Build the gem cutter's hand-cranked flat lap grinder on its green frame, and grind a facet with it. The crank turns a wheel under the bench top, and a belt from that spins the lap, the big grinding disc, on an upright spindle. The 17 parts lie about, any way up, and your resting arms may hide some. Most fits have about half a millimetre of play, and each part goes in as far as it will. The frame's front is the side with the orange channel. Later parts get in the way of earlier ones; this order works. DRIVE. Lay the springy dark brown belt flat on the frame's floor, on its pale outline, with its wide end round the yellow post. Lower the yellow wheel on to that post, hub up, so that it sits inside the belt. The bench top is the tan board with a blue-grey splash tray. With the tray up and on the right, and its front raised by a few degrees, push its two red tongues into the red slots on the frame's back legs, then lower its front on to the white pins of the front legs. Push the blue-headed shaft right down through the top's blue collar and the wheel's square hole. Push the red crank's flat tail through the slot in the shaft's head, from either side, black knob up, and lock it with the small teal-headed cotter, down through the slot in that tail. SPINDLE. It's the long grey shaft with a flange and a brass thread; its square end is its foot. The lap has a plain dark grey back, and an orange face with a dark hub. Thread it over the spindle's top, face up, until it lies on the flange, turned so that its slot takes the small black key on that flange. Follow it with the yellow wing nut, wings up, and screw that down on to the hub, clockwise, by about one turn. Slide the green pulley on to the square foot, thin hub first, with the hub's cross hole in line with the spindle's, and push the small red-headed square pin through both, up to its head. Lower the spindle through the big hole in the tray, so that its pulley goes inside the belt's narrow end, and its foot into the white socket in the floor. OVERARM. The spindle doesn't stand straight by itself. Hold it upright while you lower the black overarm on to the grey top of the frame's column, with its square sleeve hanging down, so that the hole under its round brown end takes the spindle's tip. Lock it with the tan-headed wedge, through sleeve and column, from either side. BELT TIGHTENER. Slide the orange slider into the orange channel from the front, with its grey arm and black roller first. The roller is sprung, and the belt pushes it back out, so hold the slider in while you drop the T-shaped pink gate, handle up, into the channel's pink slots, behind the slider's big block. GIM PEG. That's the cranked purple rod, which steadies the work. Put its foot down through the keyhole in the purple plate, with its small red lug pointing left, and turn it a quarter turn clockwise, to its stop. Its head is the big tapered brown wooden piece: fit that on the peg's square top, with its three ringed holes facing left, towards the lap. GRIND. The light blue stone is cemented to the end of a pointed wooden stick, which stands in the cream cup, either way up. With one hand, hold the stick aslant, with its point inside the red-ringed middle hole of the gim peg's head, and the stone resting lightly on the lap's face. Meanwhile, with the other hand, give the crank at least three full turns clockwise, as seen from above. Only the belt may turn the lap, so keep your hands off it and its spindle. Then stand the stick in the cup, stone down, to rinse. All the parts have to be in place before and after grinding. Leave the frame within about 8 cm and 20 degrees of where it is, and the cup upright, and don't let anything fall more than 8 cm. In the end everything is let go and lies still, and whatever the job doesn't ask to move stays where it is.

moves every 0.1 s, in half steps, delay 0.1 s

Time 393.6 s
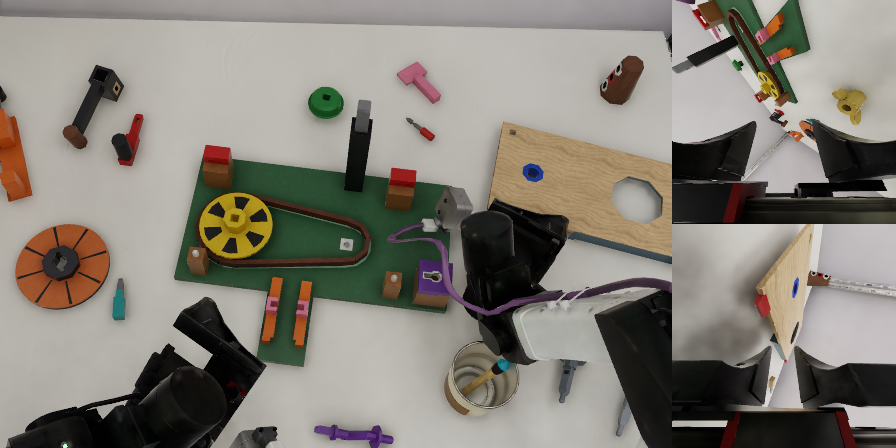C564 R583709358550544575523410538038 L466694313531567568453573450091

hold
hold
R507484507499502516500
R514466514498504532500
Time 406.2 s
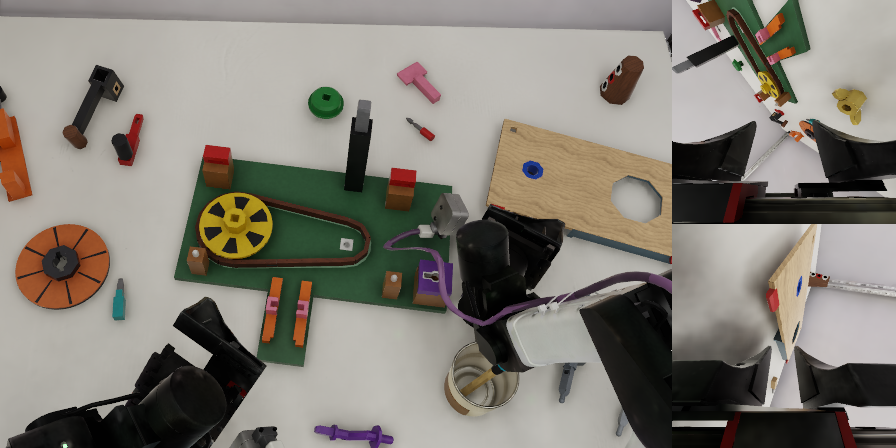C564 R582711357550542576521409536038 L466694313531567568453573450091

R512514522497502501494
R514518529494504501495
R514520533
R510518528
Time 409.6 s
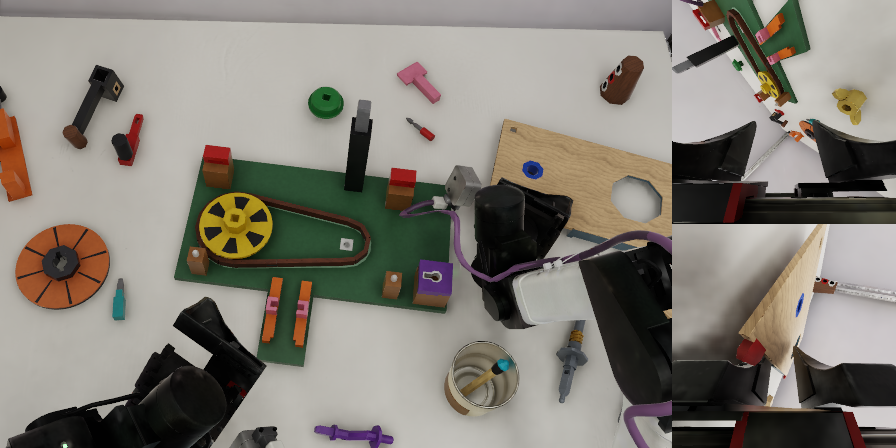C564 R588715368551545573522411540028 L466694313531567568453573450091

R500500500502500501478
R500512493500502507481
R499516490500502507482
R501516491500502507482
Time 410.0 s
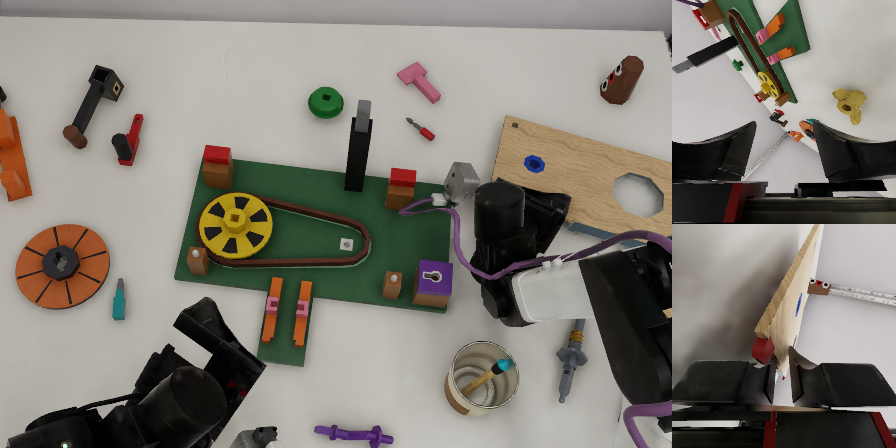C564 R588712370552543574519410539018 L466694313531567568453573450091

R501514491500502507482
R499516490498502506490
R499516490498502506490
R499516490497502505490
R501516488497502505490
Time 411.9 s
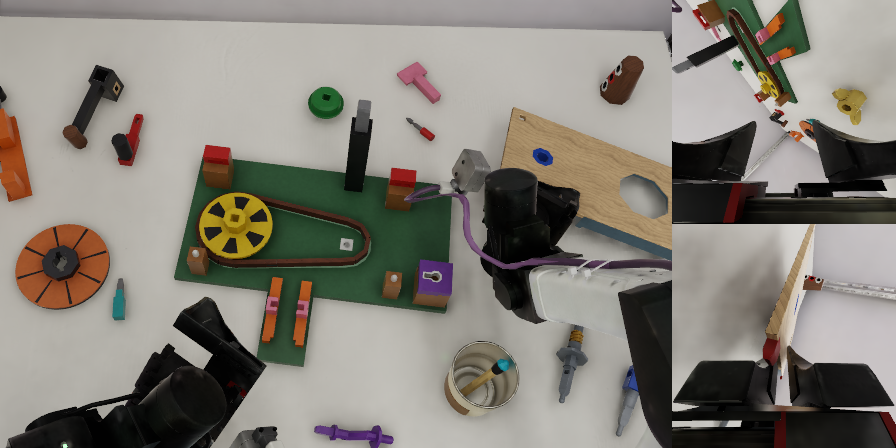C564 R588703368550546573525411539013 L466694313531567568453573450091

R501444506500500493489
R501458506500500493491
R501462506500500493492
R501462506503500492492
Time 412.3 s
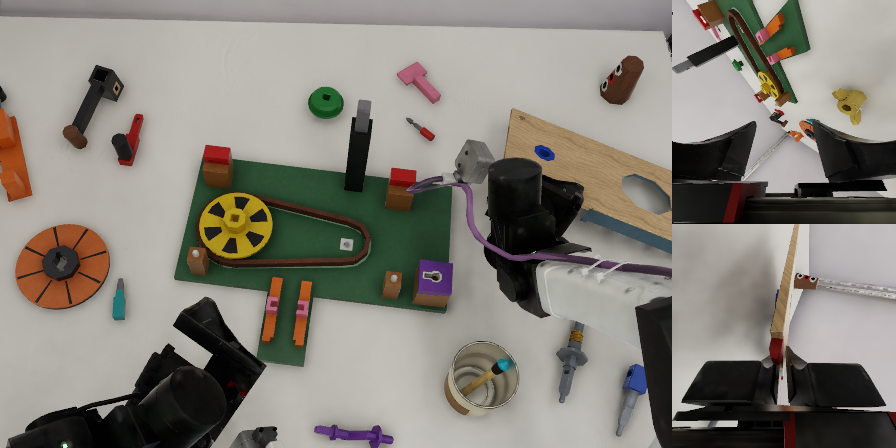C564 R588700368550547573525412539009 L466694313531567568453573450091

R501462506503500492492
R501464506503498492492
R501468506503498495492
R499476504503500495494
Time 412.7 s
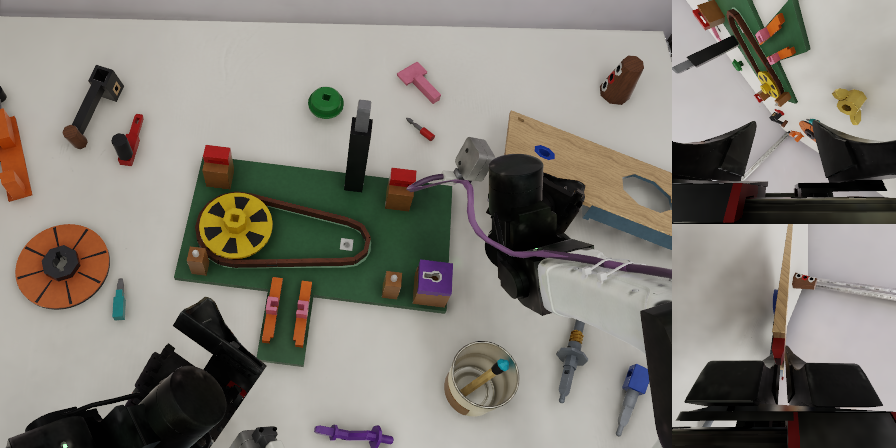C564 R588698368550547573524412540006 L466694313531567568453573450091

R499482504503500495494
R500484507503500495494
R501484506505500496495
R503484507505500496495
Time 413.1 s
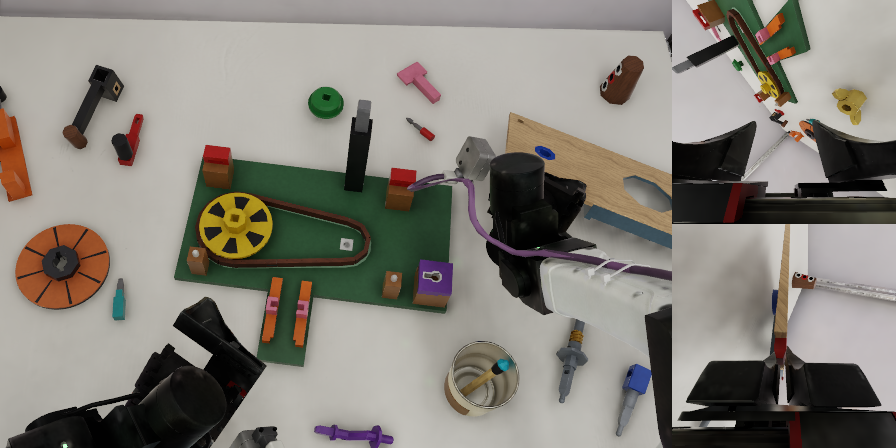C564 R588698368550547572524412541006 L466694313531567568453573450091

R501484506505500496495
R501486506
R501486506506502499495
R501486506507502500495
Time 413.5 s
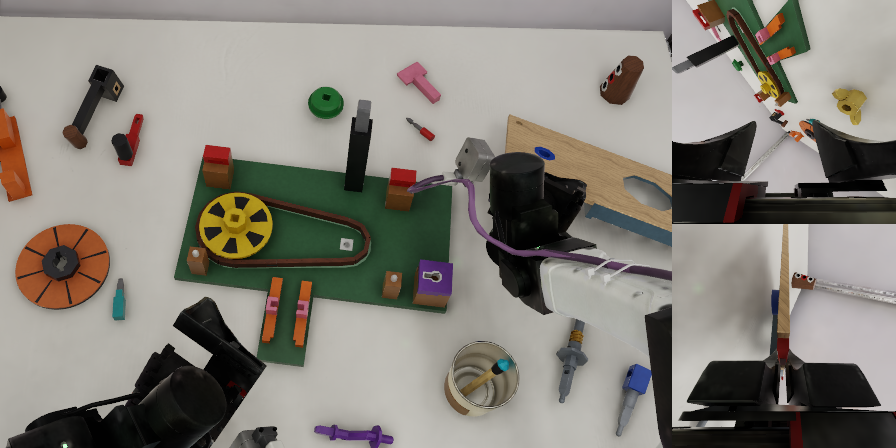C564 R588697368550547572522412542006 L466694313531567568453573450091

R501488506506502502495
R501490506506502502495
R502490504506502502495
R499490504
R499490504
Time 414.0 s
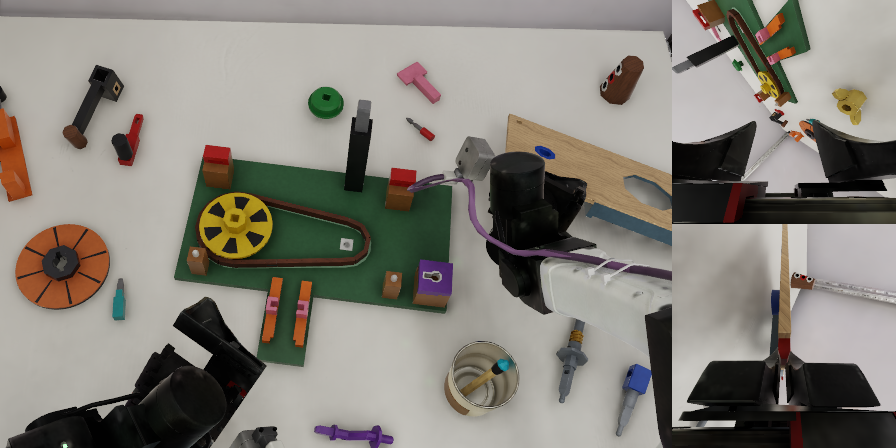C564 R588697368551547573522412541006 L466694313531567568453573450091

R501492503
R501494503
R502496501
hold
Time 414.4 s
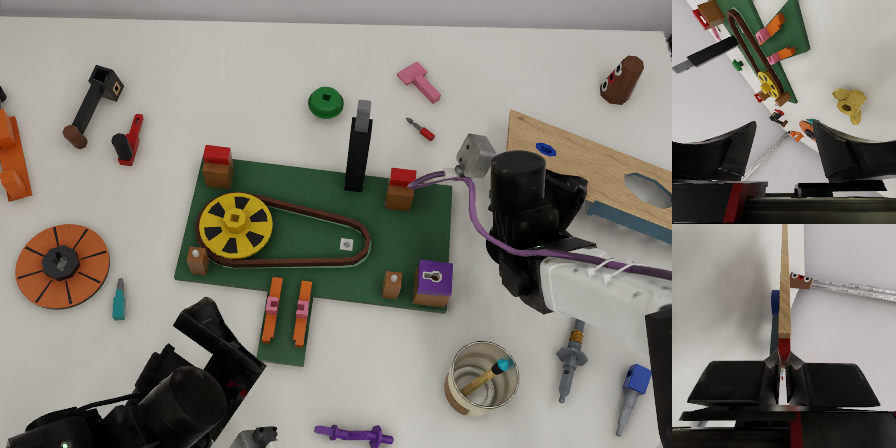C564 R588696369551546573523411539006 L466694313531567568453573450091

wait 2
R482454509501494506495 L516464501499504487500
R465410520502490511495 L532426499496508473500
R447372525504482522495 L544394496498514460500
R432360522502476530495 L550376493496518452500
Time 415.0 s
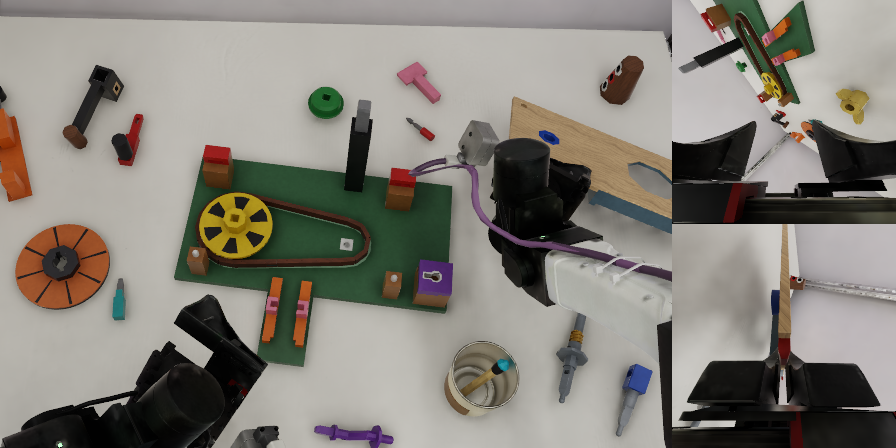C564 R587687371550544575525410536006 L468689313536565567456575451091

R417382505494468534495 L544384481496520452500
R412412492483464537495 L539394473491524456500
R405438477476460539495 L537392467493526457500
R401446468474456543495 L532386463496528456500
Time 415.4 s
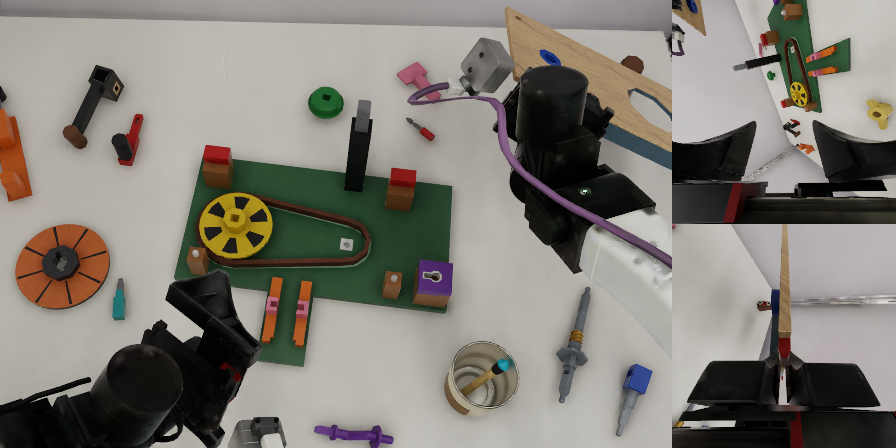C564 R578659375534541584538412528006 L475671312556553564471585455091

R399448454474456545495 L527378456498530456500
R397448446476456547495 L522376450498532456500
R395452437478456548495 L517372442500534457460
R394460432475454548495 L512372436502534458460
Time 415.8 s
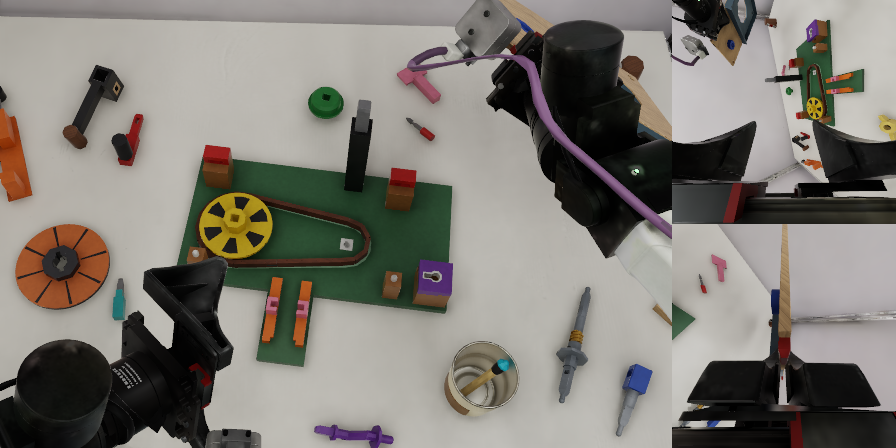C564 R564641370508548587551423538006 L478650307575535556487591461081

R393470426473454547495 L513376430505538460460
R392472423472454549495 L516380426507538461482
R395480423472454546495 L515418445503530473487
R398484422470456545495 L514452464501520484495
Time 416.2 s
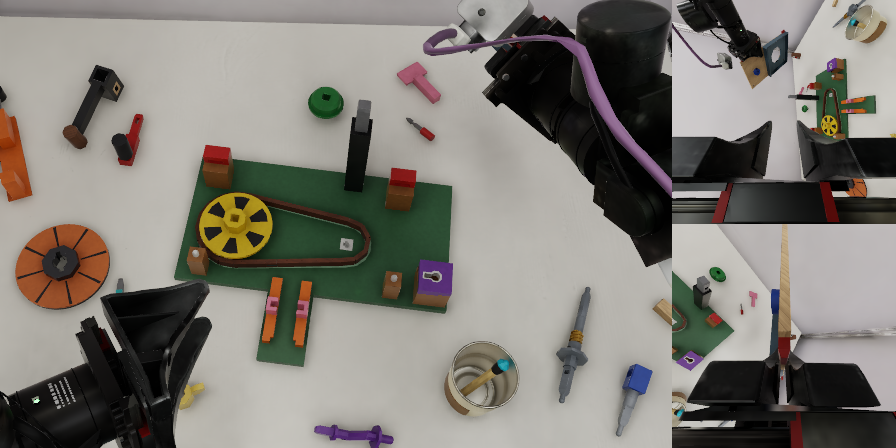C564 R552631362482551584560437550006 L478633299588516546500594467036

R415496436474462535495 L515480481497512493500
R415496433472462534495 L511488488496508495500
R414496431472462534495 L508488491496506495500
R421498438474464531495 L507488493498506496500
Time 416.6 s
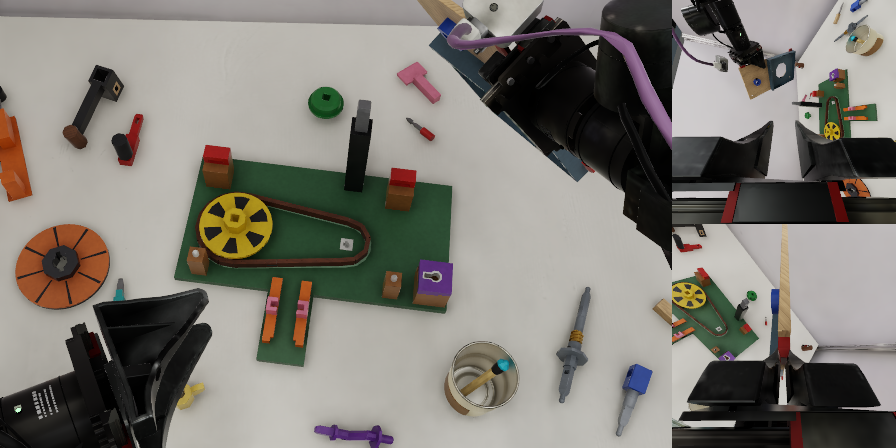C564 R545627355466552579562449560006 L479632298589515543500594467036

R417492433475462534495 L506490494498504496500
R415492426474460535495 L505494496
R423496434474464531495 L503496499
R419492427473460533495
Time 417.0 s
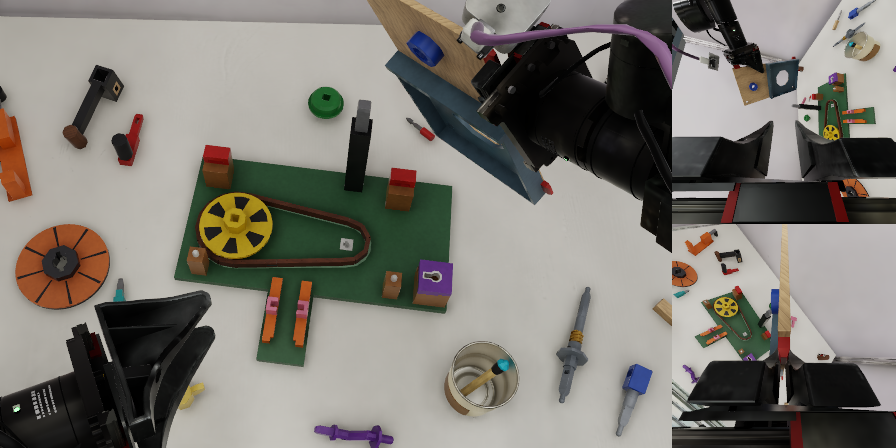C564 R535624346449551569560464571006 L480631297590514541501594465036

R417490423471458536495
R426494434473462530495
R421494423472458532495
R419492417469456532495
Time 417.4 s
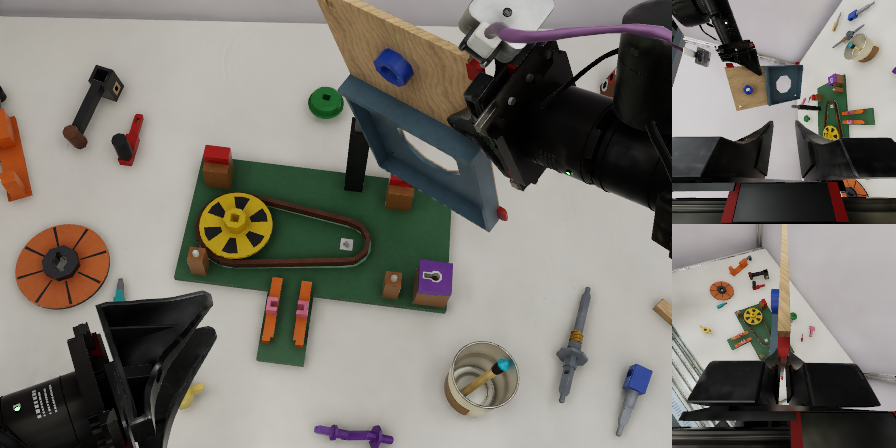C564 R528621340437549560557476579006 L480630297590514540501594465036

R430498429472462527495
R427500422468456529495
R425500418466454530495
R419506410462448532495
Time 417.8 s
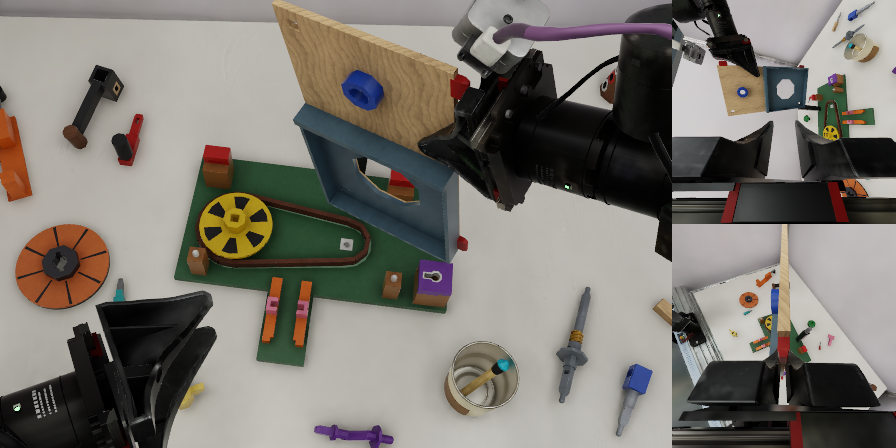C564 R521619331423545546548492587006 L480630297590514540501594465036

R411510402459444533495
R416522403457442532495
R425528411459446528495
R436528426464452524495
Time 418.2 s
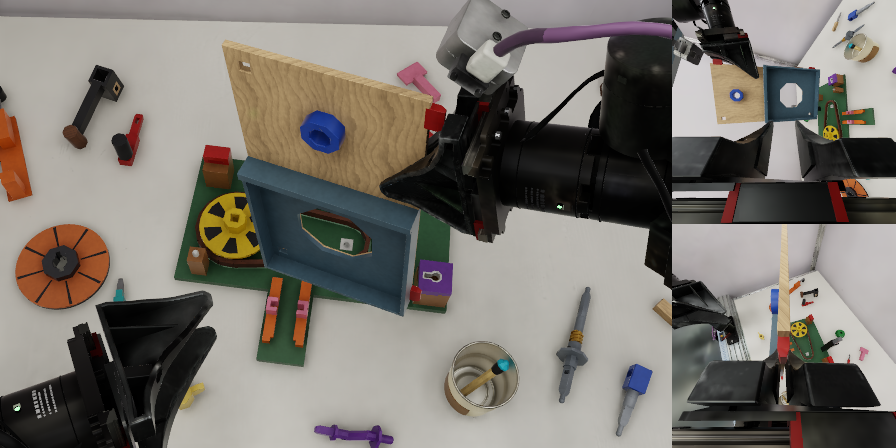C564 R512619321413540528534508594006 L480630297590514540501594465036

R447528436469456521495
R456526444473460518495
R462528448478464514495
R467528452479466513495
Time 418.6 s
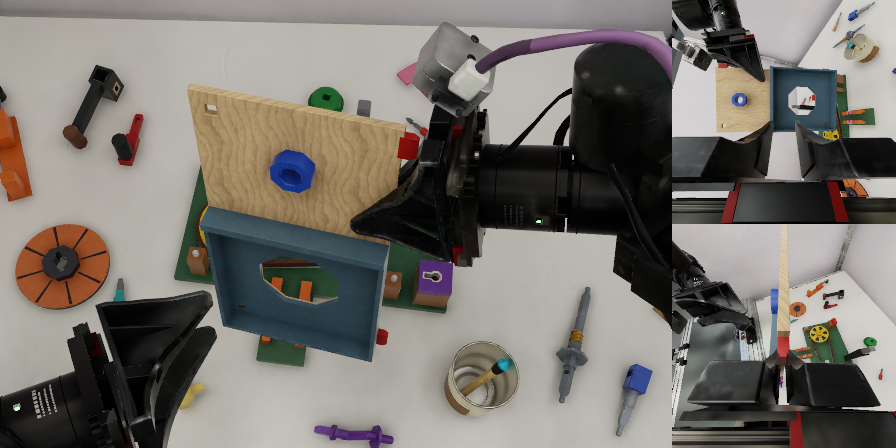C564 R507622315407535514522520596006 L480630297590514540501594465036

R471526454481468511495
R474526456482470509495
R476526457481472507495
R476528457481472507495
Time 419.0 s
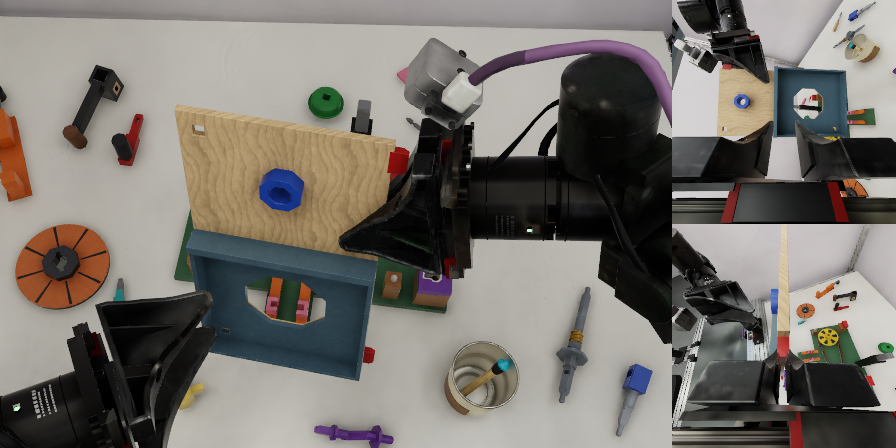C564 R505624312405531507515524596006 L480630297590514540501594465036

R479528459482472505495
R481526463484474506495
R483522467485476504495
R487520469486478503495
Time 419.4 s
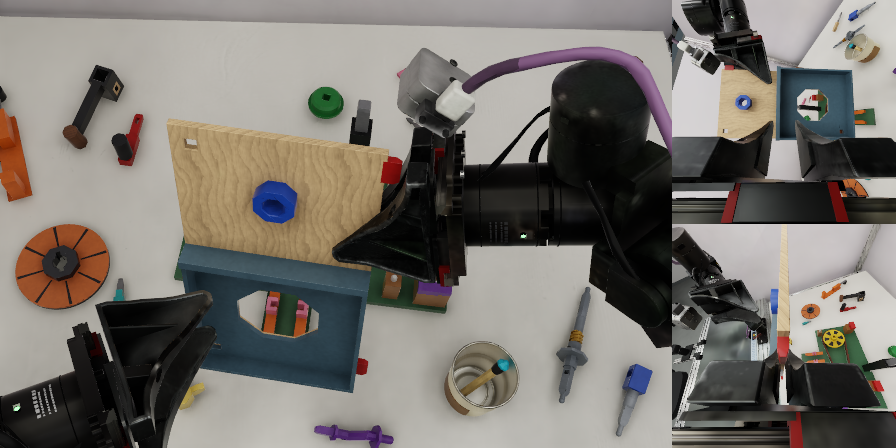C564 R504625311405530504512526596006 L480630297590514540501594465036

R486520471486478503495
R487522472487480501495
R489520473487480501495
R491516477490484501495
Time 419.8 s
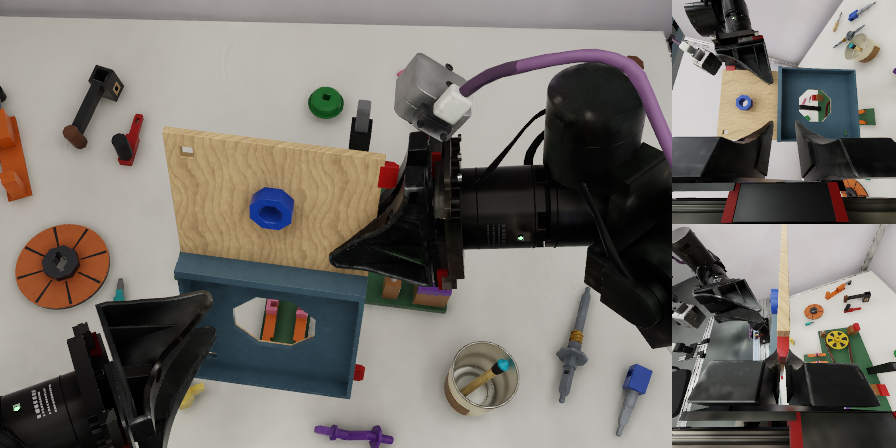C564 R503626309404529500508529595006 L480630297590514540501594465036

R494508484492488502495
R494508491494492501495
R495508497496496499495
R496506502
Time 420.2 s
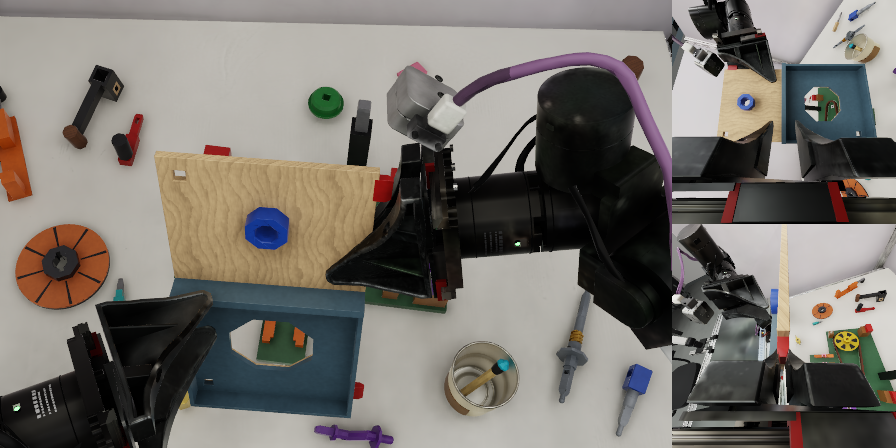C564 R502627306404528494503531595006 L480630297590514540501594465036

R497506505
R498504506
R499502504
hold
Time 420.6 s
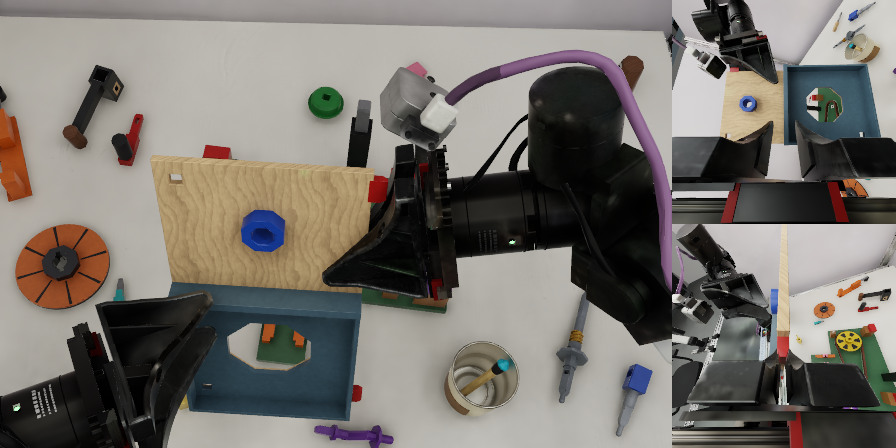C564 R502628307404528493502532595006 L480630297590514540501594465036

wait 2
L516508508
L529514514
L535516516499498502500
L540526519
L537530520497496505500
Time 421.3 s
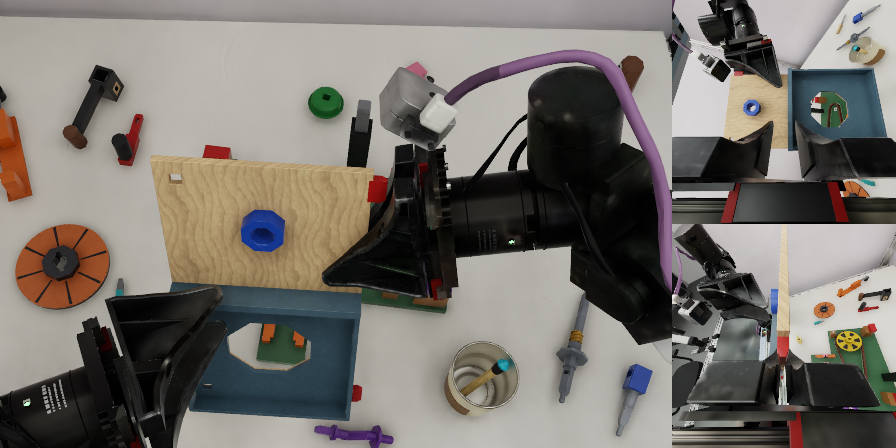C564 R502628307404528493502532595006 L484629298591512540502594467036

L530528520497496505500
L522524514
L518524512
L518522509
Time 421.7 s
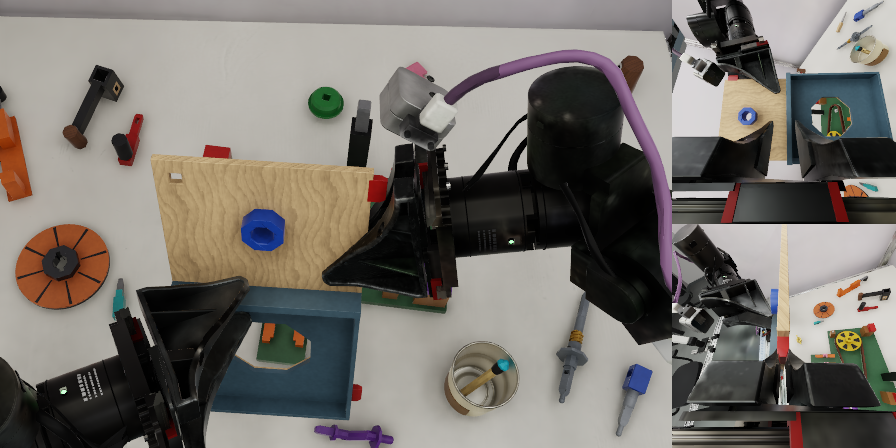C564 R502628307404528493503532595006 L487630300590513541502594467036

L522524510
L525526509
L522528510
L514526507
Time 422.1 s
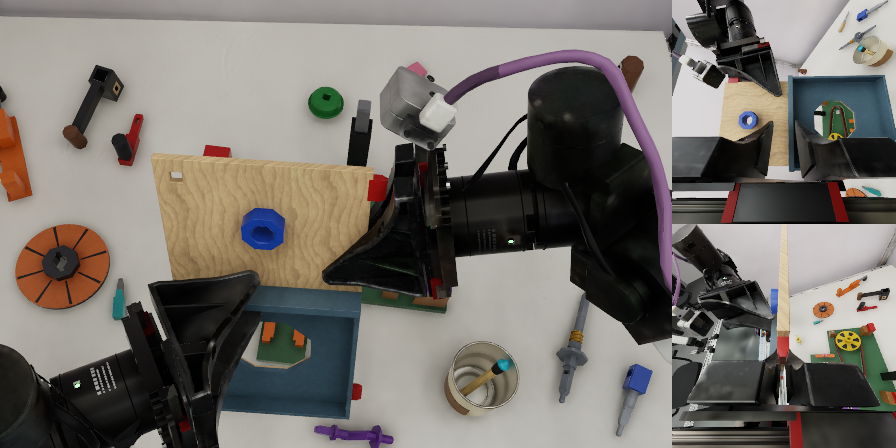C564 R502628307404528494503532595006 L489630301590512541502594467036

L509524504
L506524502
L506526502
L504526501
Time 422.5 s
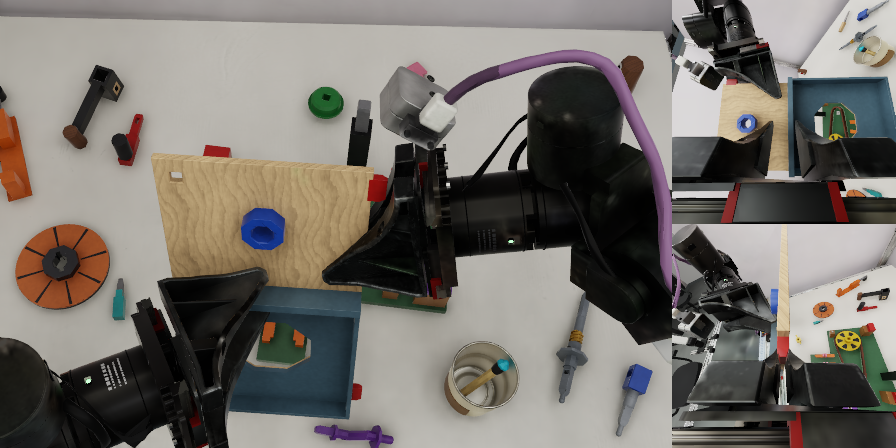C564 R502628307404528494503532595006 L490631302590513541502594467036

L504524501
L503514499
L502506501
hold
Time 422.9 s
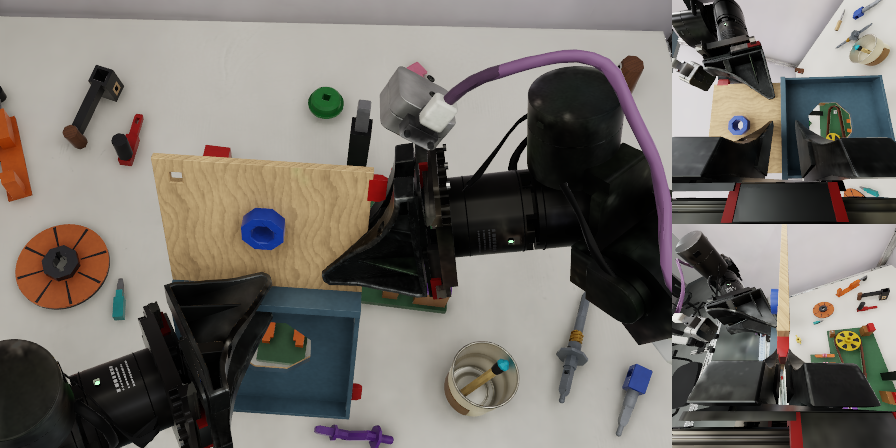C564 R502628307404528494503532595006 L491633302590515541500594466036

hold
hold
L500502500498500499465
L500500500500500500465
L500500500500500500476
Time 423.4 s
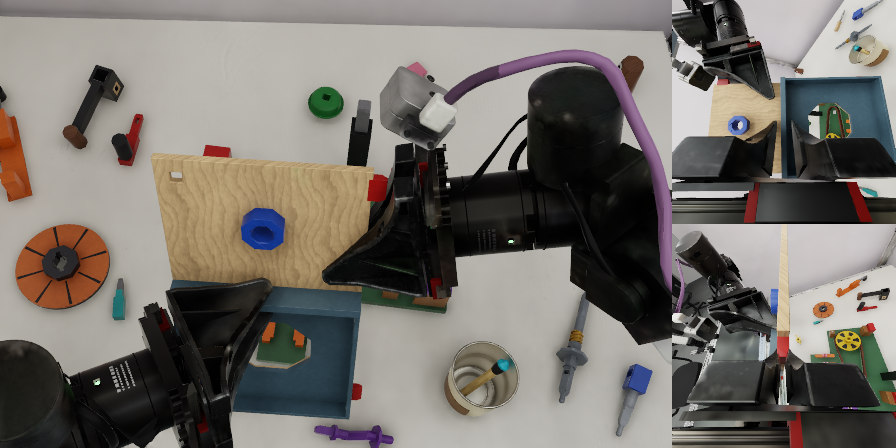C564 R502628307404528494503532595006 L491633302590515541501594465008

L500500500500500500494
L500500500500500500494
L500500500500500500494
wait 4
R501498498500500500524
R501498498500500500524
R501498498500500500522
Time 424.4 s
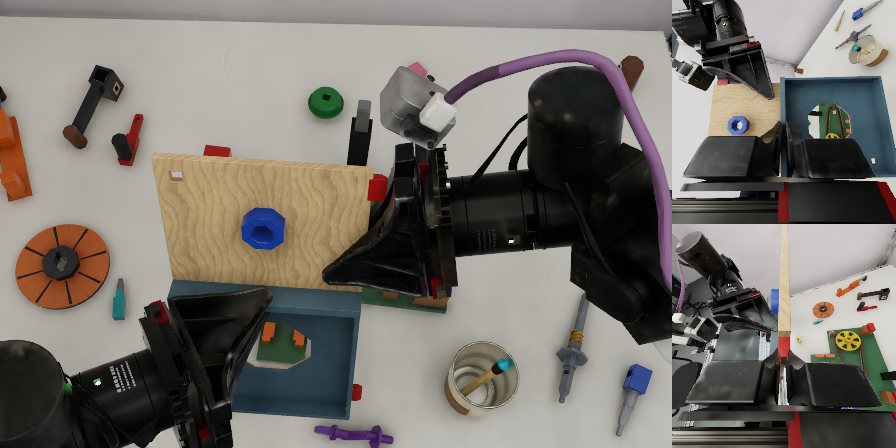C564 R502627307404528494503532595026 L491634302590516541500593464008

R501504498 L498492499
R501508498 L497484498505500496493
R501508498 L497482498506500494494
R501508498 L496482499504500493494
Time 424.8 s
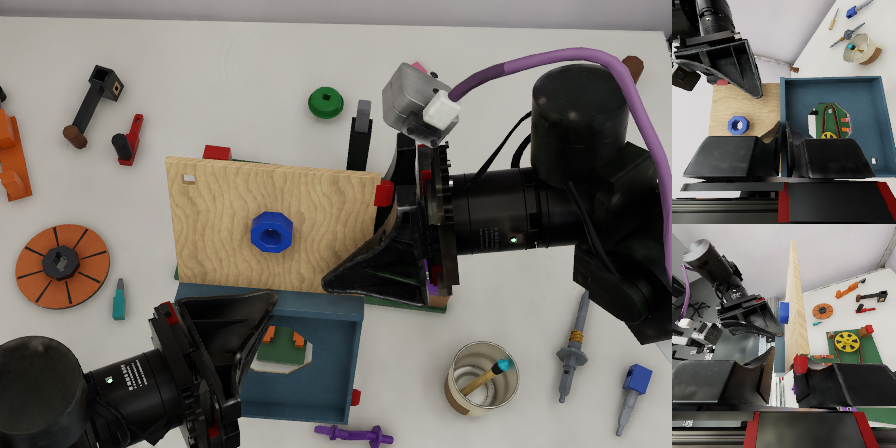C564 R502627307404528494503531595027 L492636302589518541498593463008

R504506501 L496482499503500495494
R509506501 L498484499
R509506501 L501488498
R507506500 L502490501
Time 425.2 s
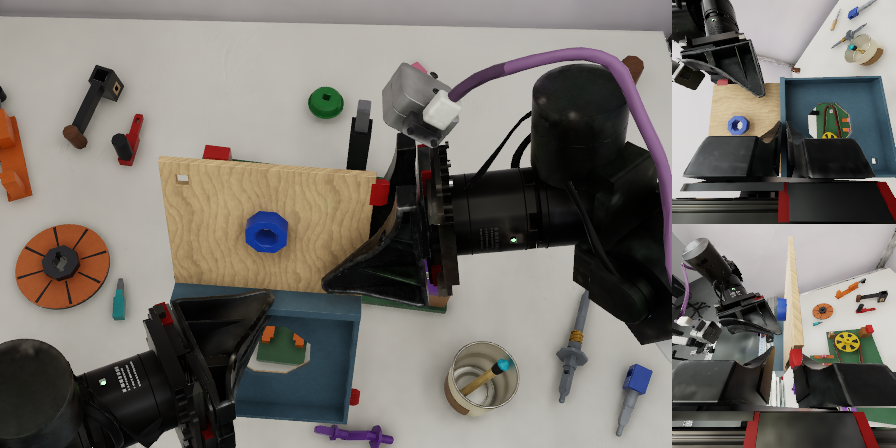C564 R502626307404528494503531595027 L491635302590517541499593464008

R506506499 L501490503
R504508501 L502490501
R504508501 L502490501
R504508501 L502490501
R504508501 L501492503
R504508501 L500492500
